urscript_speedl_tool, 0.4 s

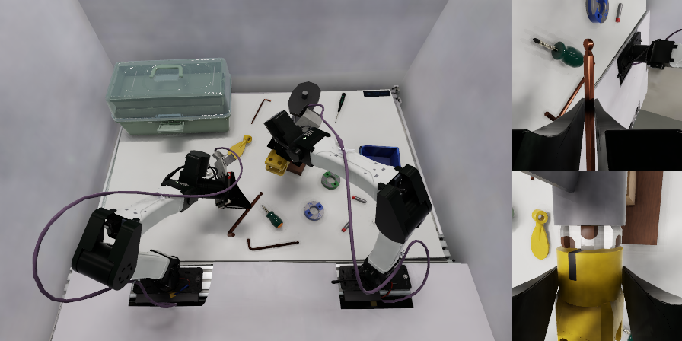R 74 791 537, 6 71 70, 84 34 -42, 64. L -46 832 364, 87 48 11, 49 -84 -21, 10. Camera 946, -2 87 50, 100 2 0

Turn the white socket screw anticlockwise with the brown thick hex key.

speedl(in_tool([0.000, 0.000, 0.000, 0.00, 0.00, 0.00]), a=5) # right
rq_move(77) # right
speedl(in_tool([0.028, 0.028, 0.029, -0.09, 0.15, -0.01]), a=5) # left
rq_move(255) # left
